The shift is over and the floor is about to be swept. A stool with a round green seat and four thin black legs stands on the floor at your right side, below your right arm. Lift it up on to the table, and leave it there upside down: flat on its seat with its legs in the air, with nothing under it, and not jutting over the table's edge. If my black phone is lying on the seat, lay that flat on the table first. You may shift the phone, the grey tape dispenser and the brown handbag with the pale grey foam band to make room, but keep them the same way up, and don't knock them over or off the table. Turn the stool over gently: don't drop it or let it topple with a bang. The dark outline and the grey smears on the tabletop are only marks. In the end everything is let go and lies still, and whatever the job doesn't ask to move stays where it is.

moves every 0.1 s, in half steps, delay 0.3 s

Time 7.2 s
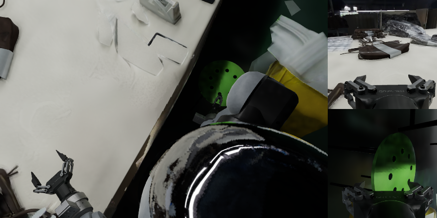C575 R569827351529566569526425561103e584695313 L392710265431528567571502571102e505683146

R510524527
R510524523502500499500
R507520522e471516484
R505518516
R508512511
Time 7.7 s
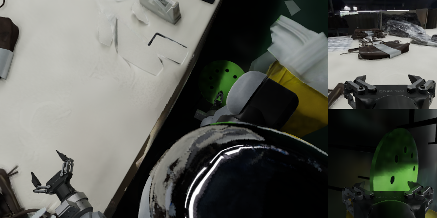C575 R573835359530564571525423559103e576699311 L392710265431528567571502571102e505683146

R504510509
R500510507
R499508506
R500508507
R500510507
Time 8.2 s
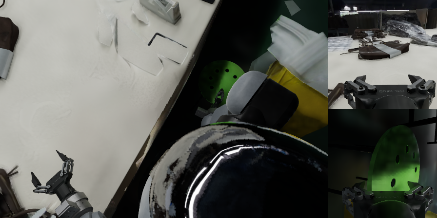C575 R575838363531563571525423558103e571701309 L392710265431528567571502571102e505683146

R499510506
R497506502
R497502500500500500460
R496502498500500500460
R495502496500500500460
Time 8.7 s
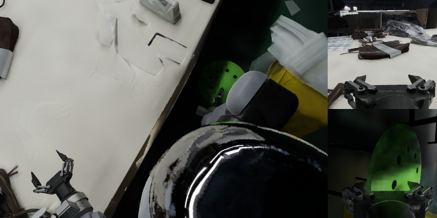C575 R576840365531563571525423558103e568703308 L392710265431528567571502571102e505683146

R495502494498500501460
R493504490497500502460
R493504490497500502460
R493506490497500502460e492502496
R492506489e491504494
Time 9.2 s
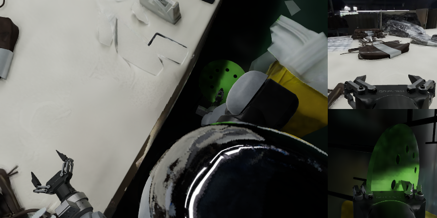C575 R576839366531562572524421557073e567703308 L392710265431528567571502571102e505683146

R492506489e491504494
R492506489e489504496
R493506490e488504494
R494506492e488504494
R494506492e488504494
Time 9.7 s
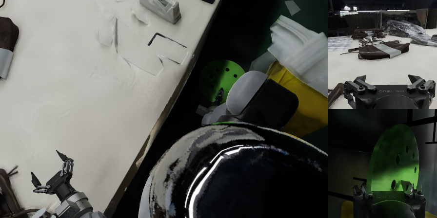C575 R576839366531562572524422557073e568702309 L392710265431528567571502571102e505683146

R494506492e488504494
R495506494e488504494
R495506494e488504494
R500496507502500499490
R507488520506500498490
R513478538508500497490
R522470553509500496490
R530460570512500496490
R533458575514500495460
R500500500500500500460
R500500500500500500460
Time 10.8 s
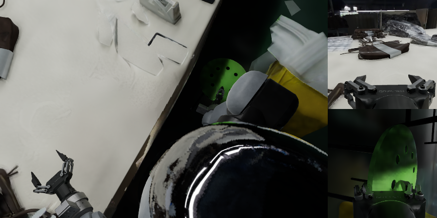C575 R577837369531561573524421556068e569702310 L392710265431528567571502571102e505683146

R498502494500500500460
R501496502500500500460
R501496502500500500460
R501498502500500500460
hold
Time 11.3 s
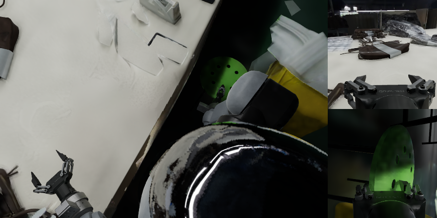C575 R578836371532560574523420555064e570701311 L392710265431528567571502571102e505683146

hold
R501490504503500498490
R499482506506500498490
R499484508
R502480516508500497460
R503474520509500496460
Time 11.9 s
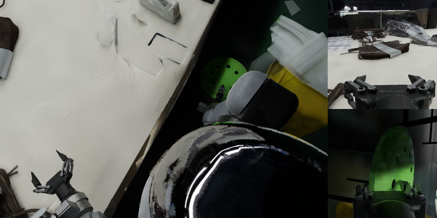C575 R577835370532560574523420555063e571701311 L392710265431528567571502571102e505683146

R503476520508500497460
R503478520508500497460
R503476520509500496460
R503478520509500496460
R500480520509500496460
